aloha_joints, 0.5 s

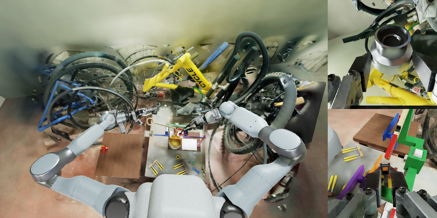R joints -124 -48 63 86 80 33 -65, 417 -77 239, -28 82 -50, 92 38 10, 12. L joints 138 18 -85 -100 37 -29 -29, 521 128 312, 40 -91 -15, 22 26 -94, 51. Camera 79 34 1187, 46 3 -89, 5 -100 -1
[2.403, 0.306, -1.476, -1.738, 0.640, -0.503, -0.510, 0.50, -2.171, -0.846, 1.093, 1.500, 1.403, 0.570, -1.137, 0.12]

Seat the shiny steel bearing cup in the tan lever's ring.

[2.350, 0.309, -1.461, -1.713, 0.941, -0.368, -0.779, 0.08, -2.172, -0.846, 1.093, 1.500, 1.403, 0.570, -1.137, 0.00]
